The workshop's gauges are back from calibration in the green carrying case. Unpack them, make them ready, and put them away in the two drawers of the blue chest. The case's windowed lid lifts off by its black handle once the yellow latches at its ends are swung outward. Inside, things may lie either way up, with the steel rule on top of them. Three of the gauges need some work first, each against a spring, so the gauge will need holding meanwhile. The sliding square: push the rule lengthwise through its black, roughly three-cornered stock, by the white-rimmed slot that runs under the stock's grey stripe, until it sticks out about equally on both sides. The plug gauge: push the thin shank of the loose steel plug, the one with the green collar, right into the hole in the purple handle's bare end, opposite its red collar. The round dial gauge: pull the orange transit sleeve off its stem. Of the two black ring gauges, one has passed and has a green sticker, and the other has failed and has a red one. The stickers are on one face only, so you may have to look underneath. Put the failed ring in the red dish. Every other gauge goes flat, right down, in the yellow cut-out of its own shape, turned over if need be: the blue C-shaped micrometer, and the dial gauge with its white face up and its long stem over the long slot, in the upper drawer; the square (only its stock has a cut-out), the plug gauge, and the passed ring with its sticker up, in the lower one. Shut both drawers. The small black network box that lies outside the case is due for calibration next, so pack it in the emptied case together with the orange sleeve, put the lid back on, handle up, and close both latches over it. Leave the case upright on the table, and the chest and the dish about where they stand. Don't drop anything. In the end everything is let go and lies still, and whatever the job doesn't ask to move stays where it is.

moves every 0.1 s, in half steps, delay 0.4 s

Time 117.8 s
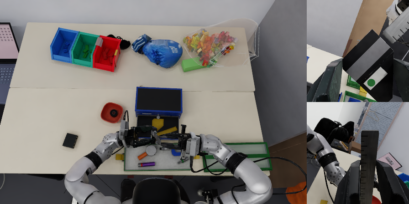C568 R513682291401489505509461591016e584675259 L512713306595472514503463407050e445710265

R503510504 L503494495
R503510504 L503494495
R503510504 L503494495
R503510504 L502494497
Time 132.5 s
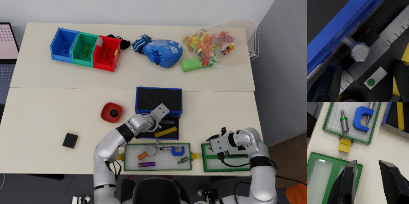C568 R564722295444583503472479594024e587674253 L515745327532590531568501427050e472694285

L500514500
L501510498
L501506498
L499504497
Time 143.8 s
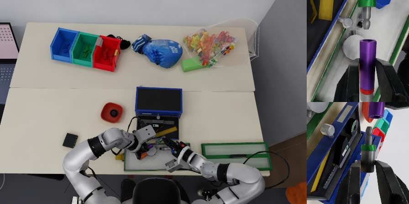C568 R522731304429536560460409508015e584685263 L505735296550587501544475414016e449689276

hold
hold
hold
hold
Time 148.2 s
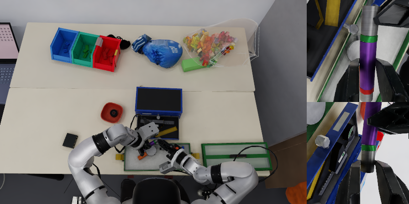C568 R517732303433535565458409506015e581689267 L507735299546589501546477414016e453689279

R498496492496492503490 L504494493502502492490
R498496495497494501490 L500496496
R497498496
R499500497
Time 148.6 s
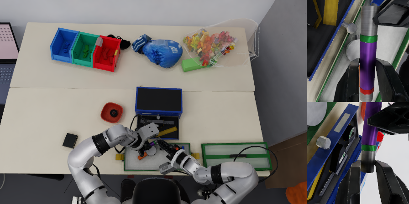C568 R517732302431536563458409506015e582689266 L507735298547588501545476414016e452689278

hold
hold
hold
hold
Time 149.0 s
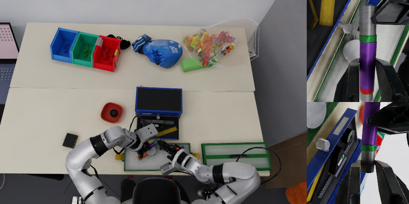C568 R517732301429536560459409506015e582688265 L507734297550587501544476414016e451689277

R497500498 L503498502
R493502496 L507498504
R489504491 L512496507
R482506488 L517492510
R477508480 L520490509
R474510477498494503490 L525488509
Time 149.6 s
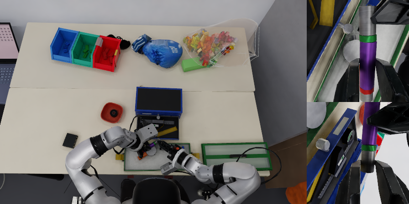C568 R517732301429536561459409506015e582688266 L507734297550587501544476414016e451689278

R473506474496492503490 L526488507
R473504474495490504490 L525486505500502491490
R476502473495488504490 L522484501501502489490
R480500475495486504490 L519486499503502490490
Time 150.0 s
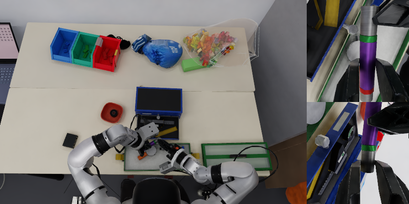C568 R517732303432535565458409506015e581689267 L507735299546589501546477414016e452689279

R485498478495486504490 L514488496503502490490
R487496482495486504490 L510490494503502490490
R488498484495488504490 L509490496502502492490
R492496489495490504490 L505492496501502494490
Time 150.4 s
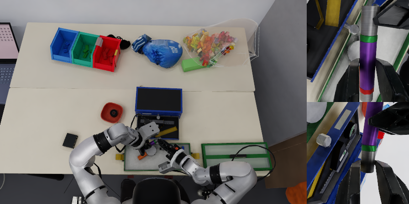C568 R517733303434536566458410506015e581690267 L507735299545589501546477414016e453689279

R498496492495492504490 L500496496
R498496495498494503490 L498498495
R497498496
hold
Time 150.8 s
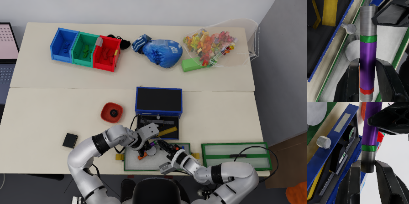C568 R517732302431536563458409506015e582689266 L507735298547588501545476414016e452689278

hold
hold
R495500497 L503498502
R493502496 L507498504
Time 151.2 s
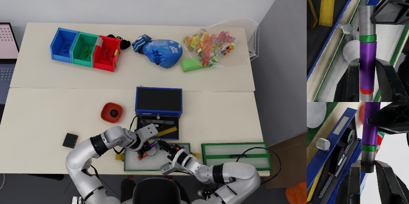C568 R517732301429536561459409506015e582688266 L507734297550587501544475414016e451689278

R486504492 L511496509
R481506485 L516494509
R477506483 L520492509
R472508476497494501490 L526488510
R469508474496492503490 L529486509501502494490
R466506470495488504490 L532482508500502491490
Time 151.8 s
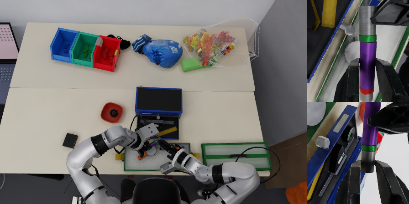C568 R517732302431535563459409506015e582689266 L507734298549587501545476414016e452689278

R469504469494486506490 L531482506501502489490
R470502467494484506490 L529480505502502488490
R474500469494484506490 L523482499503502486490
R479498472494484506490 L518484496503502486490
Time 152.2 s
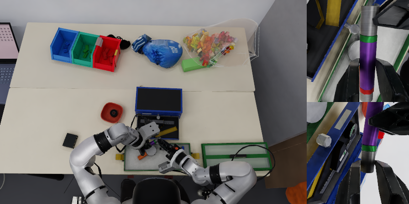C568 R517733303435535567457410506015e581691267 L507735299544590501547477415016e454689280

R484496475494484506490 L517486494503504486490
R487494482494486506490 L512488495503504490490
R488496484495488504490 L508490498502502492490
R492496489495490504490 L504494497504502493490
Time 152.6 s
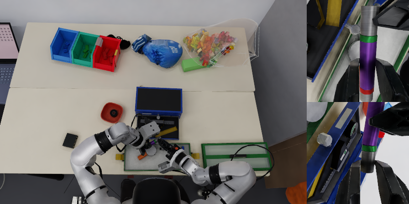C568 R517733303435536567457410506015e581691267 L507735299544590500547477415016e454689280

R497496494496492503490 L500496496504500493490
R498494495498492503490 L500496496
R497496496e507502492
R496498495
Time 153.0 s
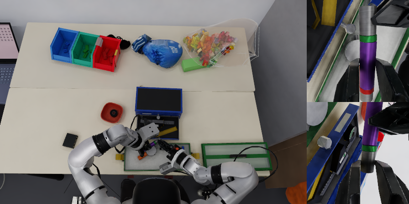C568 R517732302431536563458409506015e582689266 L507735298548588500545476414016e452689278

R495500497
R496500495
R496500495
R496500495
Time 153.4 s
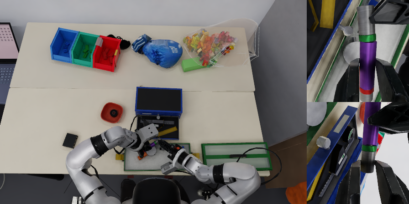C568 R517732302429535561459409506015e583688265 L508734298550587502544476413016e451689278

R496500495
R496500495
R497500496
R497500498
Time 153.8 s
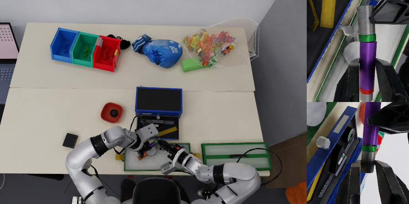C568 R517732302429535561459409506015e583689265 L507734298550587502544476413016e451689278

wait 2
R495500497 L503500504
R493502496 L504498505
R490504494 L512496507
R485504490 L517492510
R480506487 L523490513
R474506481 L527486513
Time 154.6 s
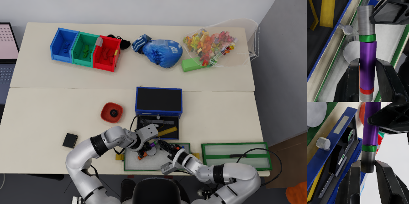C568 R517732302429535561459409506015e583689265 L507734297550587501544476414016e451689278

R470506476496494503490 L533482514501502494490
R465504472496490503490 L540478515503502490490
R466504470495488504490 L541476513505502487490
R467502468495484504490 L542474512506502485490
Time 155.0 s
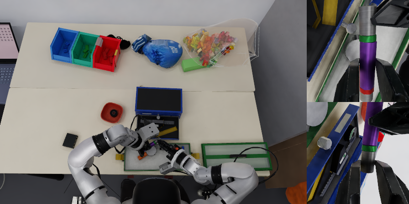C568 R517733302432536564458409506015e582691266 L507735298546589501546477414016e453689279

R470498467494484506490 L536474509507504483490
R474498469494482506490 L534474505505504482490
R479494472494482506490 L529476502506504481490
R485494478494482506490 L522480501507504483490
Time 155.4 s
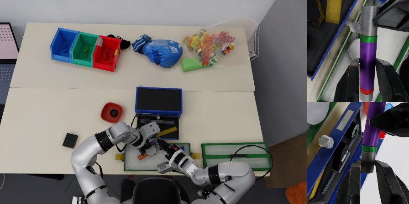C568 R517734303436536568457410507015e581693267 L507736299542591499548477415016e455689280

R488494484494486506490 L518482501509502484490
R492494489494488506490 L512486502509502489490
R493494492497490505490e509498489 L512488502509502489490
R497494496498492503490e509498489 L508490502507502492490
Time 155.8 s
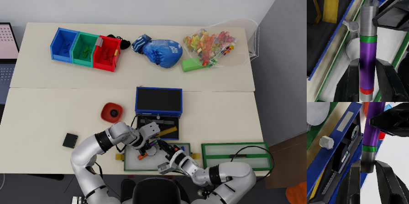C568 R517733302434536566457410506015e581692267 L507736298544590498546475415016e454689280

R500492500499494502490 L503494499506500494490
R500492500 L500494500506500494490
R500496500 L502496501
L503496502
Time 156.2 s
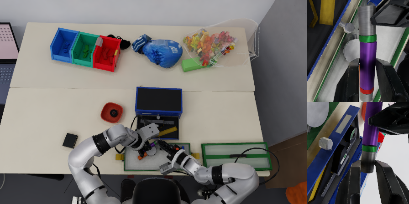C568 R517733302431536562459409507015e583690265 L507735297547588499545475414016e452689278

R503498504 L504496505
R503496504 L504496505
R503496504 L504496505
L503498504
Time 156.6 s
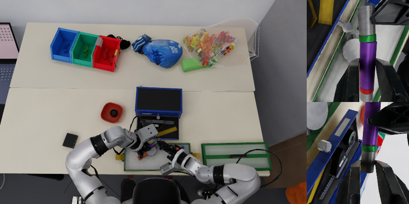C568 R517732301429536560459409506014e583690264 L507735297549587500545475414016e451689277

hold
hold
hold
hold
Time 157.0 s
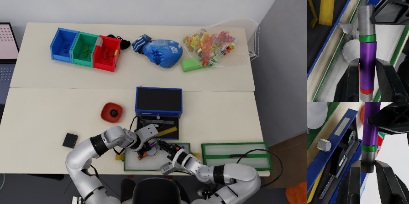C568 R517732301429536560459409506014e583690264 L507734297549587501545475414016e451689277

hold
R497502498 L503498502
R493502496 L505498503
R488504493 L512496507
R483508489 L516494509
R478510481 L520492509
R472510476 L525488509
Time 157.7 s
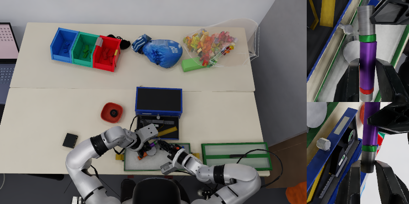C568 R517732302429536561459409506014e583690264 L507734298550587502544476414016e451689278

R468510471496492503490 L531484510498502495490
R462510465495490504490 L537480511500504491490
R460508462495488504490 L542478512501504489490
R455506457494484506490 L543474513503504486490
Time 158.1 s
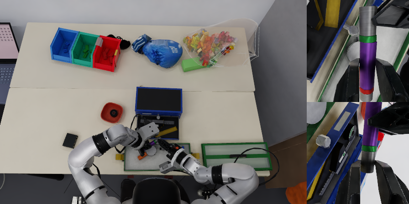C568 R517732303433536565458409506014e582691265 L507735299546589502546477414016e453689279

R457504458493480508490 L541474509504504484490
R458502456492478507490 L539472508505504482490
R463500459492476507490 L533474502505504482490
R468498462492476507490 L528476499505504482490
